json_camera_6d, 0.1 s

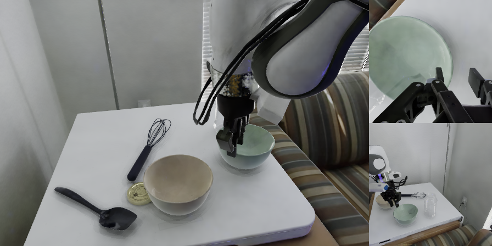R 118 54 585, 13 75 65, -51 61 -60, 40. Camera 447, -2 -86 -51
{"arm": {"position": [0.118, 0.054, 0.585], "rotation": [0.850, 0.253, -0.462, -0.510, 0.614, -0.603], "gripper": 0.040}}

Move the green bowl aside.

{"arm": {"position": [0.119, 0.068, 0.599], "rotation": [0.849, 0.255, -0.462, -0.511, 0.615, -0.601], "gripper": 0.040}}
